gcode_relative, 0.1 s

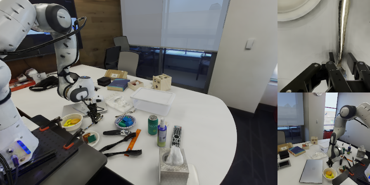R 425 72 16, 0 0 -100, 5 100 0, 30. Camera -61 -624 649, 75 48 -46, 52 -85 -2

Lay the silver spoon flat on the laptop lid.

G91 G1 X0.0 Y0.0 Z0.0 A0.0 B0.0 C0.0 S30.3
